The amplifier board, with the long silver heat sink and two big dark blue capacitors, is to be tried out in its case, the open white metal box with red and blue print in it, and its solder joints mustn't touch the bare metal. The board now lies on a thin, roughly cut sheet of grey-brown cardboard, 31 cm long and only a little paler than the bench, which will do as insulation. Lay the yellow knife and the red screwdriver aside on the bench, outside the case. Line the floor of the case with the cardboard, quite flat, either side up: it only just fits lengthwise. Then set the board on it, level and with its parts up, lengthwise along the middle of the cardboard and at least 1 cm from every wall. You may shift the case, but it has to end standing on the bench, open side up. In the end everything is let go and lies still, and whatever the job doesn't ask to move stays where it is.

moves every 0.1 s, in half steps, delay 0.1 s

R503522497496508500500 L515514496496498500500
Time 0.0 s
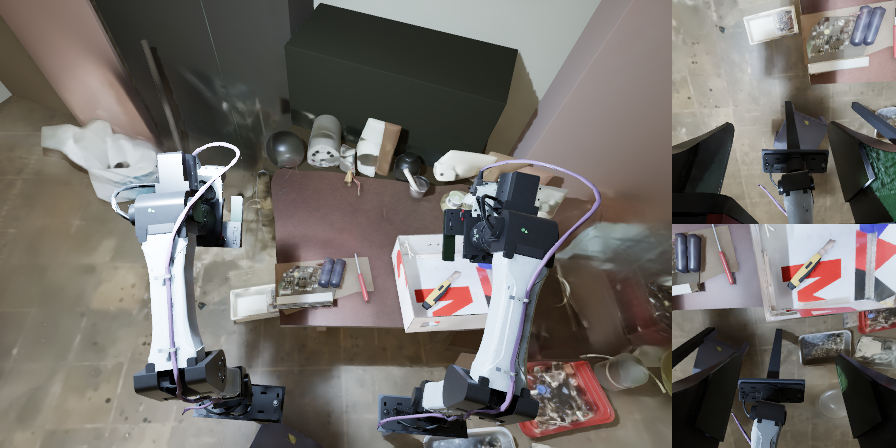C557 R575666342502587550600501495087 L443667348502588548600500496087

R507546494493514501500 L530530492494498499500
R514568504493524501492 L552546497494496499494
R519568515501532498492 L562548504500492500494
R525554527510536493495 L560536512508488501495
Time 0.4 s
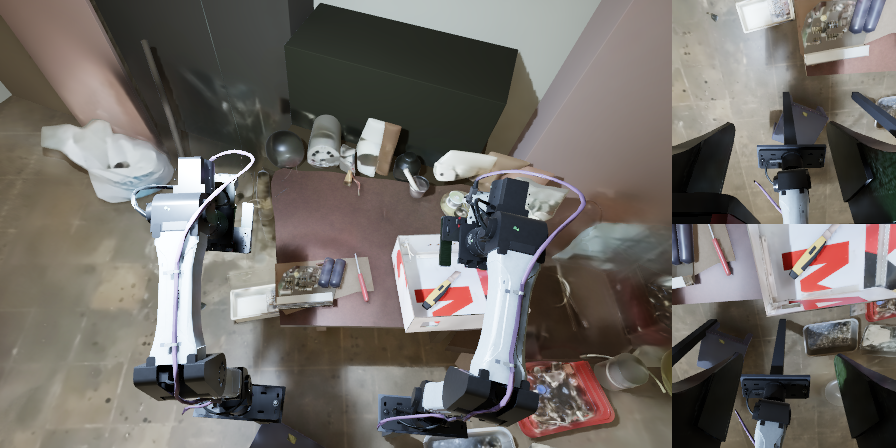C557 R576678342503591541599503488080 L451675347503592540600500494082

R529550533515538491494 L557532519513484501494
R530550540517538492494 L557532523515482500494
R530554542517540492500 L560536527515482500500
R524530535517530492500 L540520522513484499500
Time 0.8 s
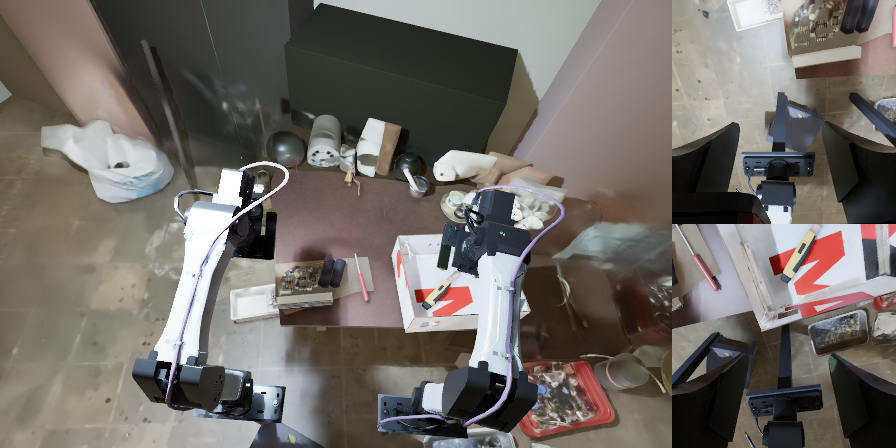C557 R580690345511591540596501472074 L461684349500591540600502495076

R524530535517530492494 L540518524515482500495
R527536538515532491494 L545524527515482500495
R529556539512536492500 L557542525511484500500
R521540531510528493500 L544530520510486498500
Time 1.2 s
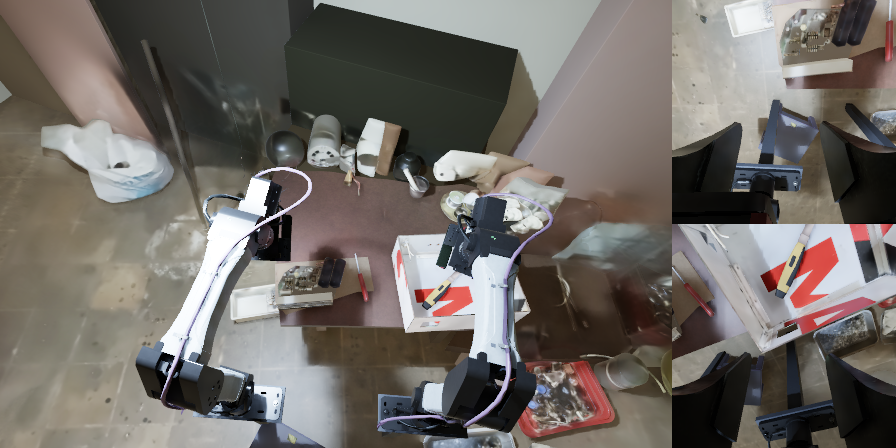C557 R583698349519589541591499459069 L469689351498590544600503499072

R524548535510530493494 L542532528509484500494
R525556537510532493494 L548538530509484500494
R529572539508536493500 L561552530508486501500
R523554532507530494500 L547542521506488501500
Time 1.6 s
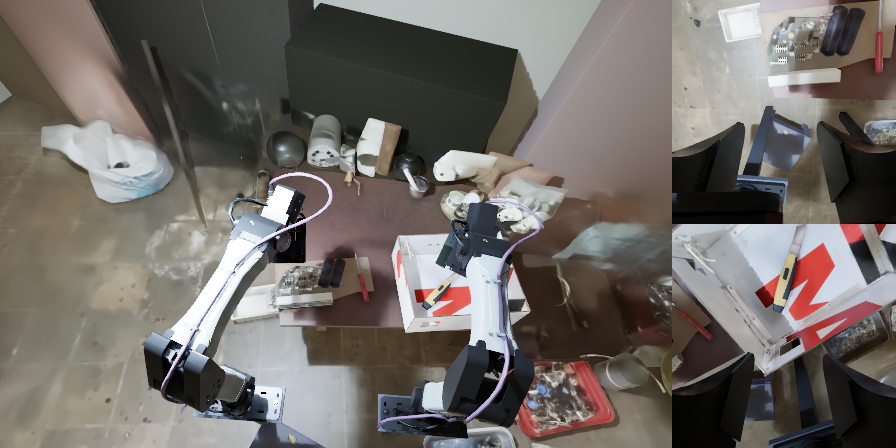C557 R586707353526588540585499448063 L478696353496589546600504502067

R523550532508530493494 L546538525507486499494
R522552529510532491494 L551538529509484500494
R523570528508536493500 L561550530508486501500
R518558519505530494500 L547542521504488500500
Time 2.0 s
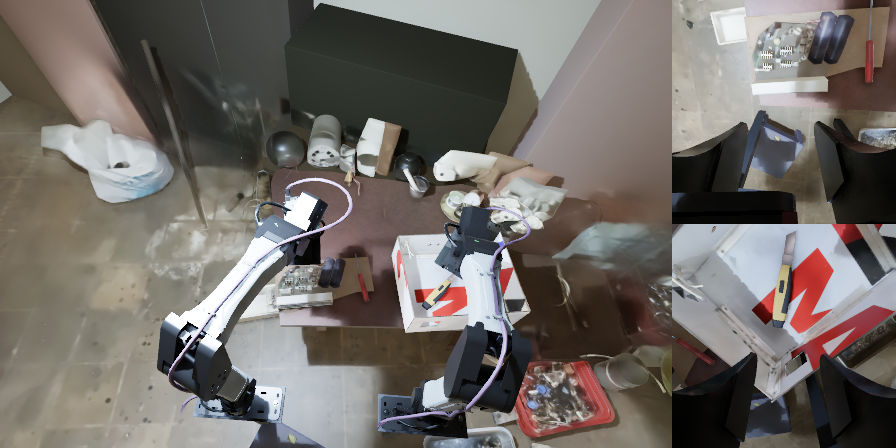C557 R588717356532587537578498437058 L486702356494588547600504505062

R517558521505522494500 L545542522506486501495
R515560520507514494500 L548540524509486500495
R515578520504508495500 L560550527508486501500
R511564514503506497500 L548542519504490500500
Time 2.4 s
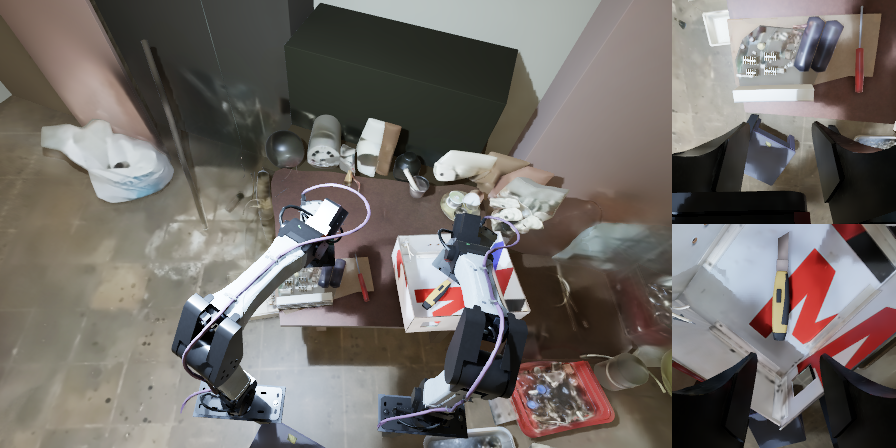C557 R589727358535587535573498432058 L495710358492587548600505508057

R511562514504506495500 L547540521506488501494
R511562514509506495500 L551536527509486500494
R510578511507506494500 L563544530509486500500
R510564507504506495500 L554530526509490500500
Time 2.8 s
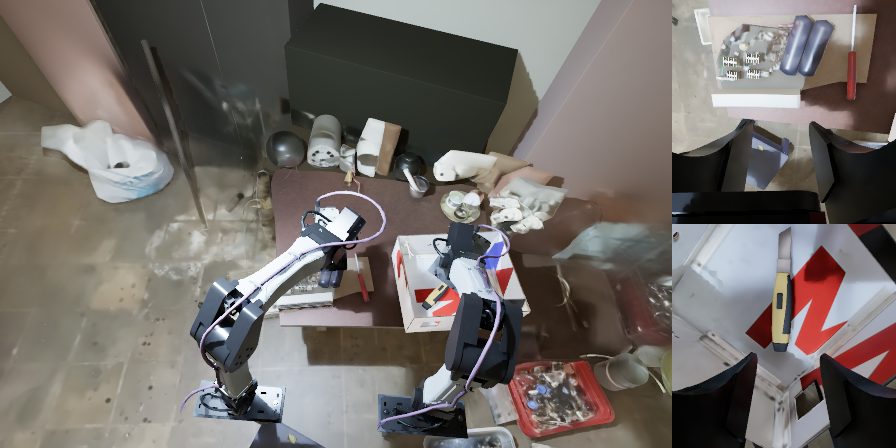C557 R589738358535587535573498432058 L502719360489588547599507510052

R511558514506506496500 L555526529510488498495
R513554519510506493500 L558524532512486497495
R512568516509506495500 L571534536512486497500
R509554509504504495500 L555530524509490500500
